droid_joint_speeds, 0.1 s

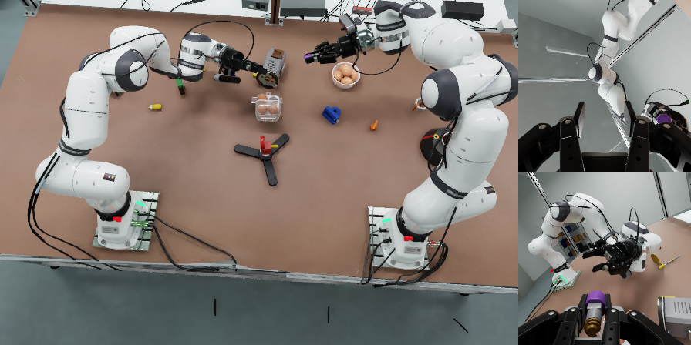R joints 16 27 -2 -104 78 97 -103, 539 -130 279, -25 94 -24, 89 13 -44, 27. L joints -3 61 -24 -79 -76 76 -93, 480 45 271, -57 -75 35, 43 -63 -65, 50. Camera -302 10 1276, 36 1 -93, 6 -100 1

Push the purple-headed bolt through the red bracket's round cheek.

[0.00, 0.00, 0.00, 0.00, 0.00, 0.00, 0.00, 1.00, 0.03, -0.14, -0.07, -0.36, -0.43, 0.36, -0.37, 0.44]
